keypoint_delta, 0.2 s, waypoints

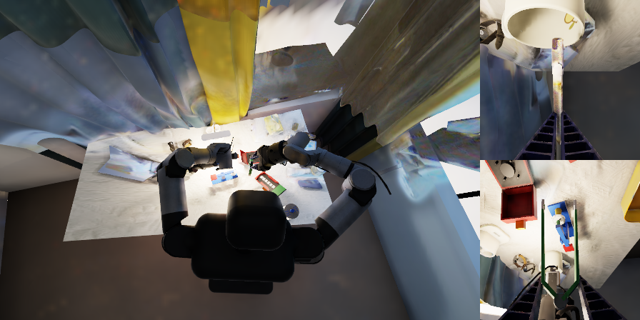R 71 1053 315, -52 86 0, 2 1 -100, 41. L -304 1116 332, -85 53 1, 0 2 -100, 7. Camera 1297, 1 95 30, 100 -1 0

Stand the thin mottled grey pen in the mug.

R500500500500500495500500504 L499501503499498509500499497
